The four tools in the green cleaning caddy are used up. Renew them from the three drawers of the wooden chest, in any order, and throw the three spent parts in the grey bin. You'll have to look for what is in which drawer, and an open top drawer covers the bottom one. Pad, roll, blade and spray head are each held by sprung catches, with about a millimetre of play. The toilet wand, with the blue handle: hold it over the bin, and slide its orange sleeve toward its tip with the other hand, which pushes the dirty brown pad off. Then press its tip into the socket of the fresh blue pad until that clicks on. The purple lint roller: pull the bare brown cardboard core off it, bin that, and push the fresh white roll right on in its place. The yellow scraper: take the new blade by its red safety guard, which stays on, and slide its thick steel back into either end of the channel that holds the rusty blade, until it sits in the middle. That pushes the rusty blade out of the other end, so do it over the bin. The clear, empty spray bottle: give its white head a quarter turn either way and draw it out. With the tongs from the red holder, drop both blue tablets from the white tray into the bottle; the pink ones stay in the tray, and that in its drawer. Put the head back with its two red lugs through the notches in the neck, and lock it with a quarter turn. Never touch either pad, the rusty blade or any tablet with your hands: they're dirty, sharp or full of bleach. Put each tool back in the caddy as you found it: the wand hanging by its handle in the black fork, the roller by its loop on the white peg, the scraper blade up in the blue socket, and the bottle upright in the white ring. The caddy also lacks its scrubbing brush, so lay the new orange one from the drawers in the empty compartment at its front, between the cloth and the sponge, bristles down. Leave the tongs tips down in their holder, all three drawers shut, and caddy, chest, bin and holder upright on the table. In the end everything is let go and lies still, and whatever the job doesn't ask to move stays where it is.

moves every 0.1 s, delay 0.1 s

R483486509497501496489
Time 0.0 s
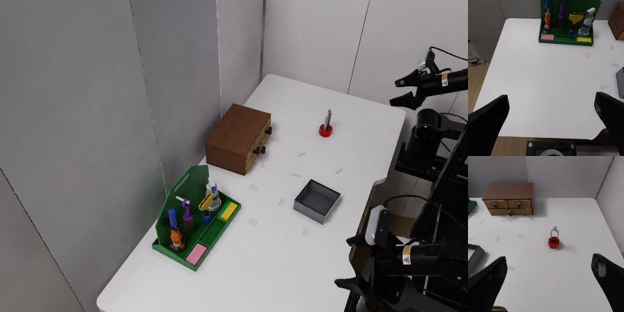C546 R620698512421550536540498592100 L556704369429561534541497591100

R467472517494503491489
R458469522494503492485
R457474523497503494489
R459481522497503495495
R471486517499503496500
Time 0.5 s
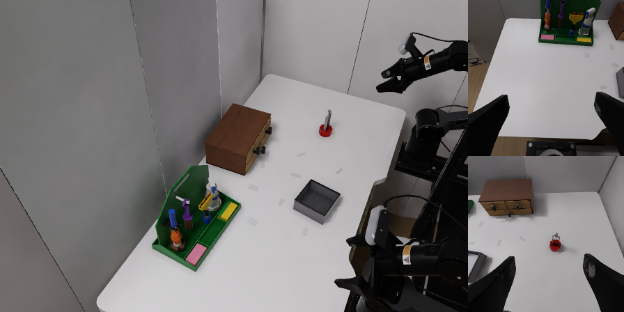C546 R608691517429562533543500590079 L556704369429561534541497591100

R469490515499500497491
R464494513498498497491
R458495516498499496500
R468495513499500497500
R467499511499500497492
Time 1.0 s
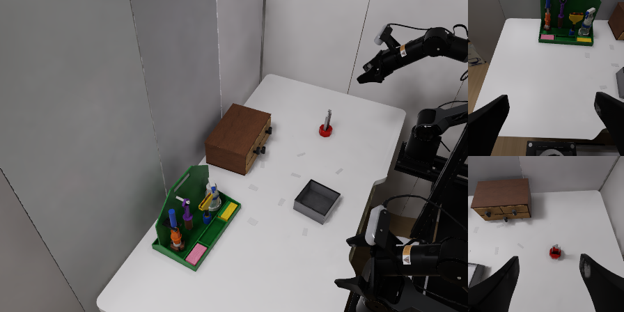C546 R595689523435569531544501590071 L556704369429561534541497591100

R463502510499499497492
R457504511498499496500
R468502509
R468505507500498498493
R464510506500498497493
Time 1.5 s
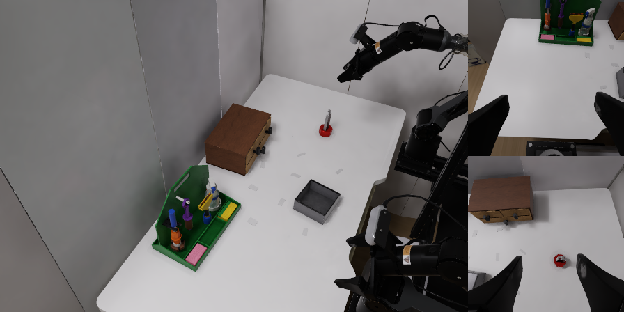C546 R581692527440575527543502590062 L556704369429561534541497591100

R458511506499497497500
R468508505
R469511504500498497493
R465513501500498497493
R460517501499497497500
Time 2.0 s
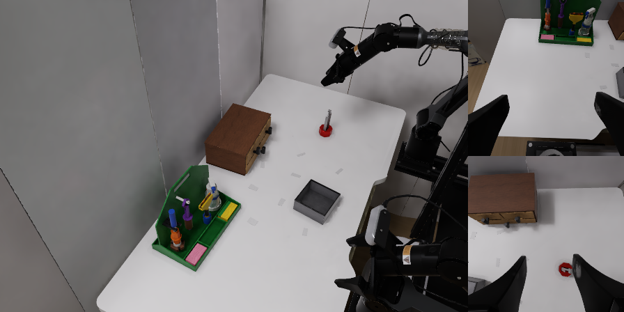C546 R569698528444579524541501591052 L556704369429561534541497591100

R470513502
R471515500500498498493
R468518498500497498493
R463522497500497497500
R472516499
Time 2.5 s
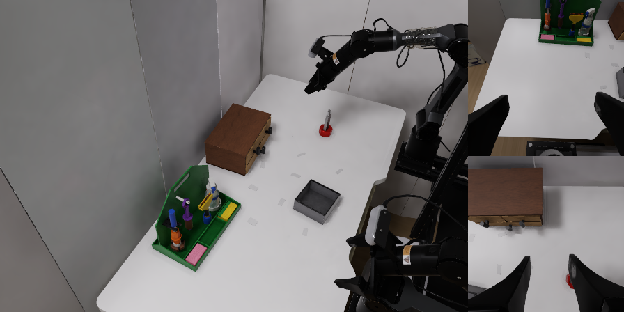C546 R556707527448583520538502593044 L556704369429561534541497591100

R473518498500498499494
R471521496500497498494
R467526495500497498500
R475519496
R476521495500498499495
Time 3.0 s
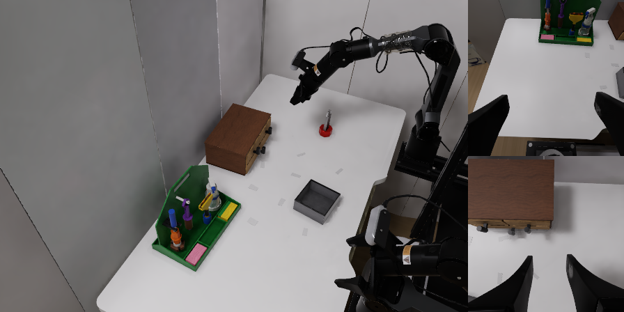C546 R546717525452586517535501594038 L556704369429561534541497591100

R474524494500497498495
R472528492500497498500
R478522494500497498500
R482518494500498499494
R484516495501498499494
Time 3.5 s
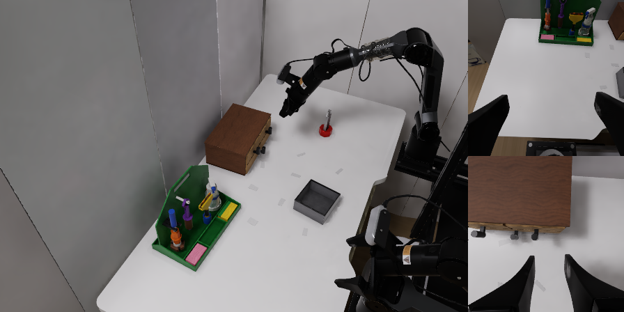C546 R538728523456589514532501595032 L556704369429561534541497591100

R485515495
R487513496501498500500
R488510497
R489508497
R490507497501498501500
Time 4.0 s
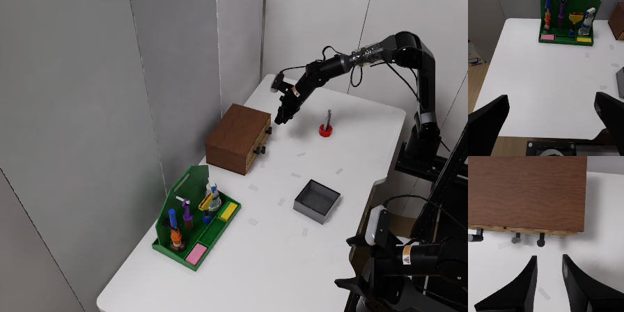C546 R534734521458590513531501595028 L556704369429561534541497591100

R491506498
R491506498501498500500
R491506498
R492503498
R495501499
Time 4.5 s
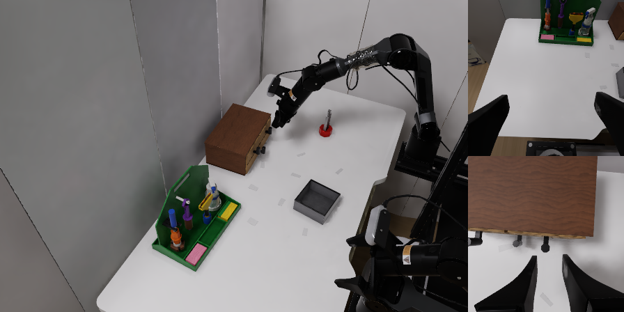C546 R532737520458590512530501595028 L556704369429561534541497591100

R496500500
R496499500
R496499500
R496499500
R497499500
R498499500
hold
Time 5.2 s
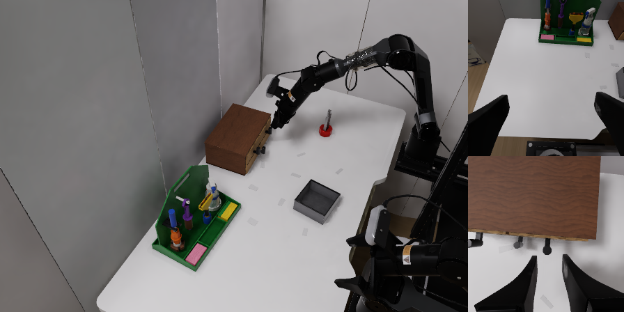C546 R531738519458590512529500596028 L556704369429561534541497591100

hold
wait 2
R496512501
R492523502
R491526502
R492523502
